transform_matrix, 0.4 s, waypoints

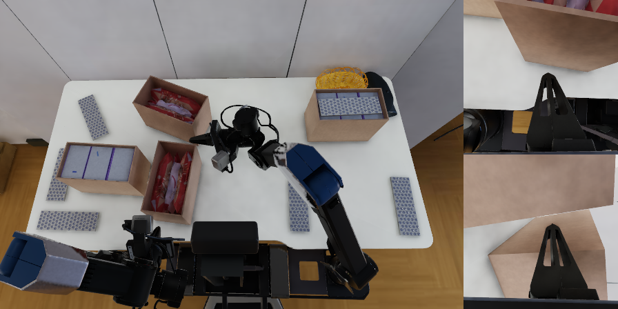R 346 115 100, 1 99 -17, 31 16 94, 0. L 85 193 92, 68 4 -73, 8 -100 2, 0. Camera -12 -16 861, 38 2 -92, 2 -100 -2
right matrix: -0.951 0.308 0.009 0.346 0.060 0.158 0.986 0.115 0.302 0.938 -0.169 0.100; gripper: 0.000
left matrix: 0.725 0.076 0.684 0.085 0.066 -0.997 0.041 0.193 0.685 0.015 -0.728 0.092; gripper: 0.000

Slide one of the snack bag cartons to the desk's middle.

right matrix: -0.957 0.288 -0.020 0.348 0.032 0.173 0.984 0.133 0.287 0.942 -0.175 0.090
left matrix: 0.705 0.081 0.705 0.085 0.072 -0.996 0.042 0.183 0.706 0.021 -0.708 0.092
